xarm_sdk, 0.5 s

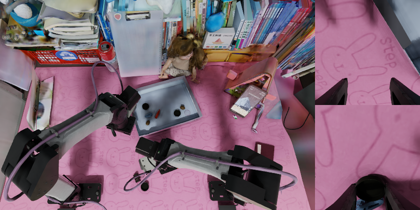R 118 -38 17, 0 -1 -100, 95 31 -1, 31. L 248 129 66, -2 2 -100, -31 -95 -1, 45. Camera 48 -6 822, 37 -1 -93, -2 -100 0
right.set_servo_cartesian([117.6, -38.4, 17.1, -179.5, 0.5, 107.8])
right.set_gripper_position(291)
left.set_servo_cartesian([247.5, 129.0, 66.0, -179.4, 1.3, -18.3])
left.set_gripper_position(426)

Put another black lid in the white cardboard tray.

right.set_servo_cartesian([118.8, -35.8, 60.3, -180.0, 0.0, 107.8])
right.set_gripper_position(173)
left.set_servo_cartesian([217.5, 178.9, 72.9, -179.8, 0.2, -18.0])
